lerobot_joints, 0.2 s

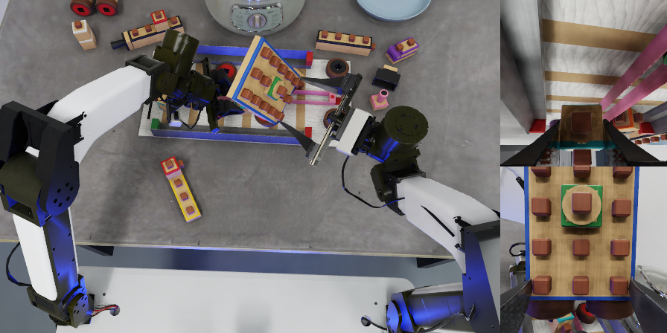R joints 13 87 32 57 -49 -21, 342 -88 200, 45 89 -1, 82 -41 39, 77. L joints -23 120 86 -27 35 -132, 415 15 61, 12 -69 -71, 99 17 -1, 31. Camera -2 -28 795, 35 2 -94, 3 -100 -1
{"right_j1.pos": 12.8, "right_j2.pos": 87.0, "right_j3.pos": 32.4, "right_j4.pos": 56.7, "right_j5.pos": -48.6, "right_j6.pos": -21.1, "right_grip.pos": 88, "left_j1.pos": -23.4, "left_j2.pos": 119.8, "left_j3.pos": 86.2, "left_j4.pos": -26.6, "left_j5.pos": 34.9, "left_j6.pos": -132.1, "left_grip.pos": 35}

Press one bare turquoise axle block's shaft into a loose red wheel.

{"right_j1.pos": 12.8, "right_j2.pos": 87.0, "right_j3.pos": 32.4, "right_j4.pos": 56.7, "right_j5.pos": -48.6, "right_j6.pos": -21.1, "right_grip.pos": 41, "left_j1.pos": -23.5, "left_j2.pos": 119.4, "left_j3.pos": 86.0, "left_j4.pos": -26.5, "left_j5.pos": 35.1, "left_j6.pos": -131.8, "left_grip.pos": 0}
